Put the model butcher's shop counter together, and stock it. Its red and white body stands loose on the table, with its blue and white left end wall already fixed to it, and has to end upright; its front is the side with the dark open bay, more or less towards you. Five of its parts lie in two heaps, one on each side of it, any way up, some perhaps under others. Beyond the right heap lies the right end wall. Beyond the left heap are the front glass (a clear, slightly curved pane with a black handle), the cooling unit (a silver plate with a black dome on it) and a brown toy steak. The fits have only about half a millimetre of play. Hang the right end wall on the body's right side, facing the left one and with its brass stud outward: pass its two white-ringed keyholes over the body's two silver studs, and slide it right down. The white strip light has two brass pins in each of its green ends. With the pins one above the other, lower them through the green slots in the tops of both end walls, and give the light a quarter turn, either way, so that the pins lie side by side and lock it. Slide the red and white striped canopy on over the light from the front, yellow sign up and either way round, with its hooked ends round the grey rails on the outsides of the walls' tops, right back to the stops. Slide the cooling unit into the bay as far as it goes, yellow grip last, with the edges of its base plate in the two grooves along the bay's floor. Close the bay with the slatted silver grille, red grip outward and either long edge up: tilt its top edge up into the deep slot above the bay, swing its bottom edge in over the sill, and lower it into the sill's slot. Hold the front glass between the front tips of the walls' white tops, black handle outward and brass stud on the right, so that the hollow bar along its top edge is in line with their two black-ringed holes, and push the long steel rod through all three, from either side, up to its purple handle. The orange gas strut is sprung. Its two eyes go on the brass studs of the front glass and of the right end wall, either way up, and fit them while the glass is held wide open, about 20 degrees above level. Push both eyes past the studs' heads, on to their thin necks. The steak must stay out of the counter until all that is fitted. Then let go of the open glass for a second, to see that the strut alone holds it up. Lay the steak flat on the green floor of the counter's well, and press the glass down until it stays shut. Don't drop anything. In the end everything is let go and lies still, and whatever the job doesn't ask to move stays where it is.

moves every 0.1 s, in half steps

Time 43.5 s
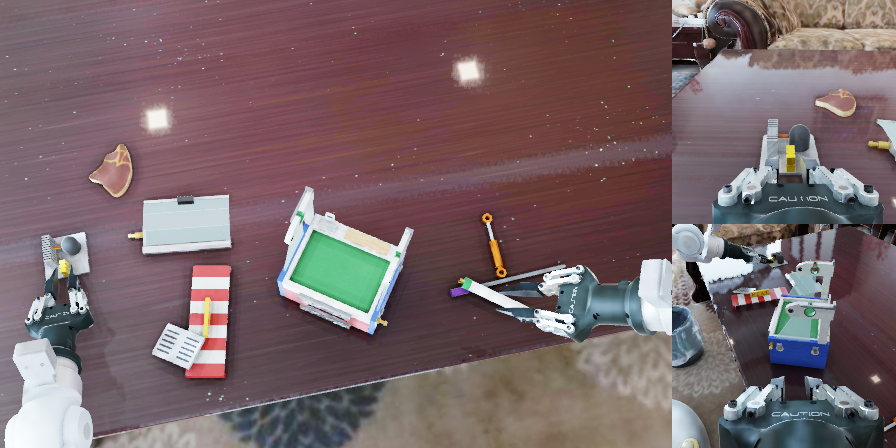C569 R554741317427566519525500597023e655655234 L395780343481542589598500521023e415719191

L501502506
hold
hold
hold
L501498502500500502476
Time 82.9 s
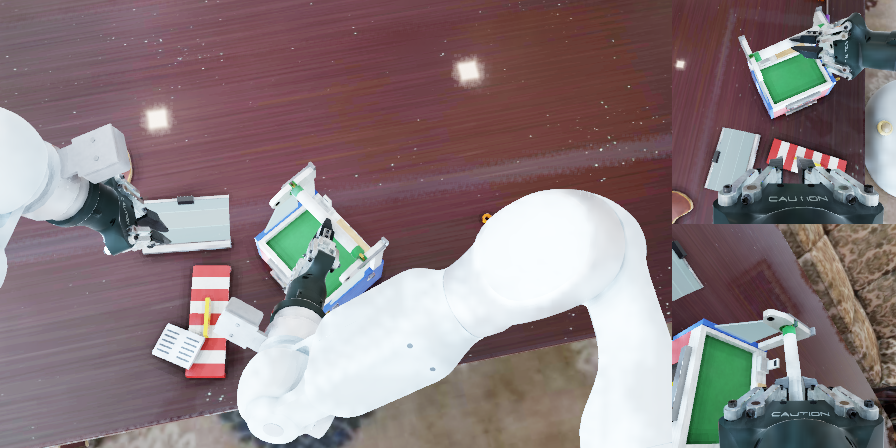C569 R498743347517551584545420539015e551644302 L448720333533594510530500405016e394658243

L513526552494496519500e541454569
L524530557493498521500
L511524540494498515500
L507516532495496511500
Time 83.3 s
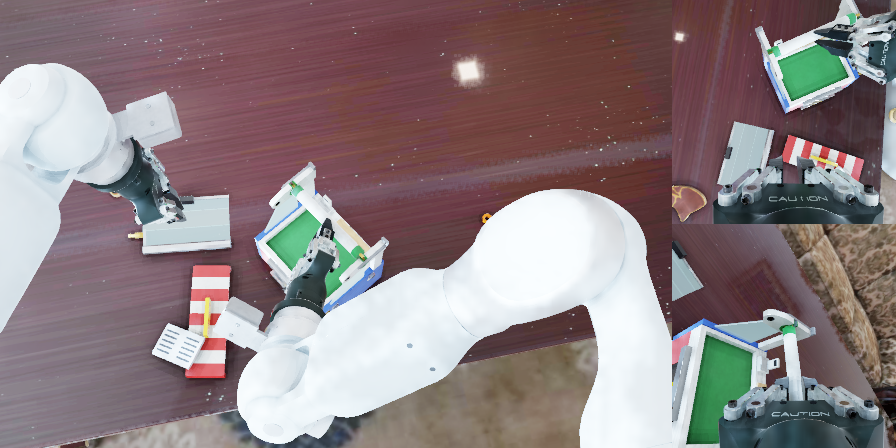C569 R498743347517551584545420539015e551644302 L451725343521598507532500405016e402652255

L507514532497496512500e538464542
L512516529497498512500e538458540
L502512525497498512500
L504512519496498507500
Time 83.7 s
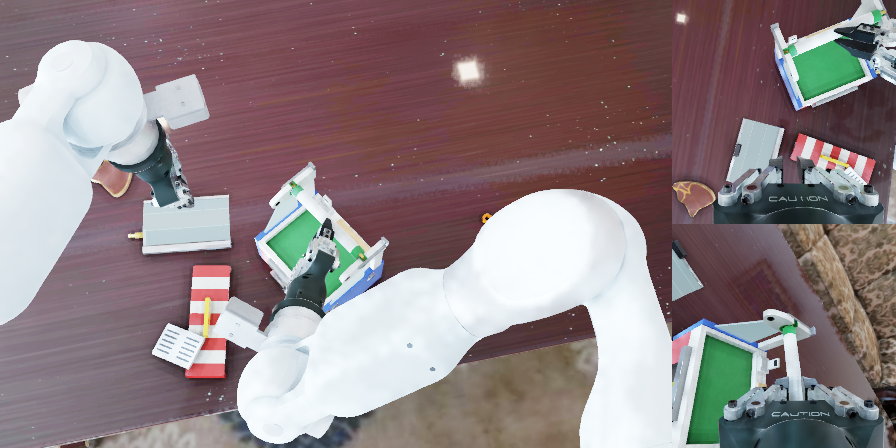C569 R498743347517551584545420539015e551644302 L453728348514599505533500406016e409646262

L505508515
L503506513499500506500e525470518
L503506513499500506500e527462518
L503506513499500506500
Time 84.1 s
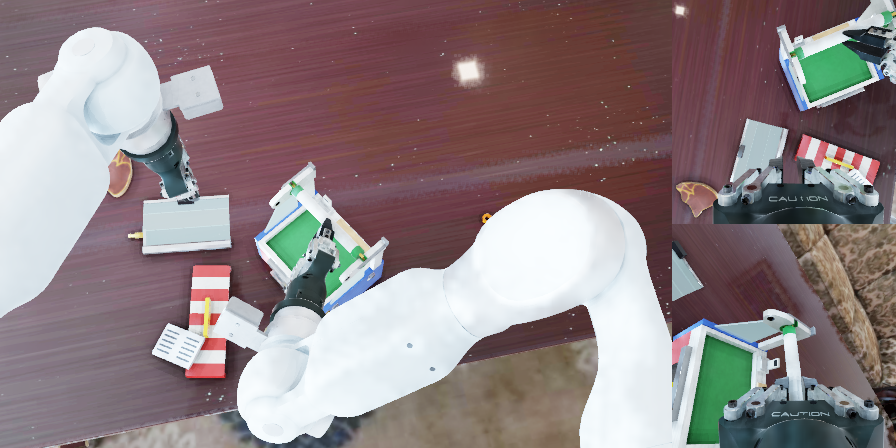C569 R498743347517551584546420539015e551644302 L454729351511599504533500406016e413642265

L501508513499498506500
L502506509
L501502502e513480507
Le507482504
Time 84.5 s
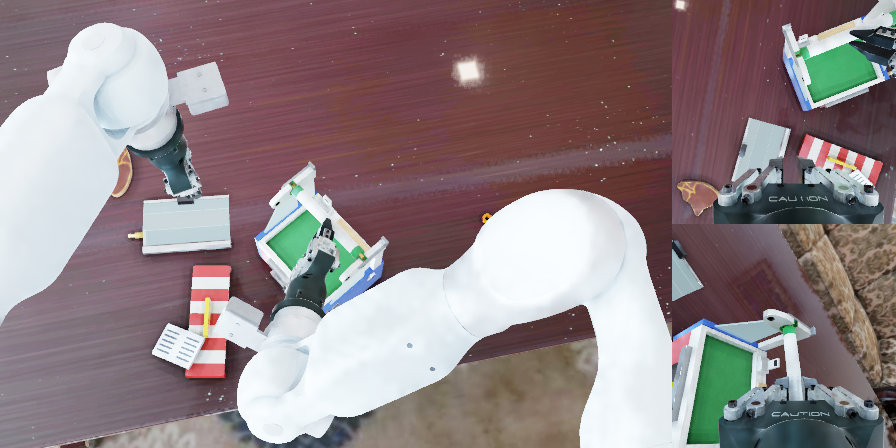C569 R498743347517551584545420539015e551644302 L454729352509600504534500406016e416641267

hold
hold
hold
L504500499
